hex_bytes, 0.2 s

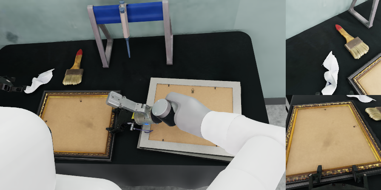R -233 847 406, -83 52 20, 24 0 97, 68. L -619 775 559, 36 79 49, 81 0 -59, 68. Camera 875, -12 85 51, 99 14 0

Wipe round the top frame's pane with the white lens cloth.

7EF80680A80080080001C7967E27D67BC7CD831000
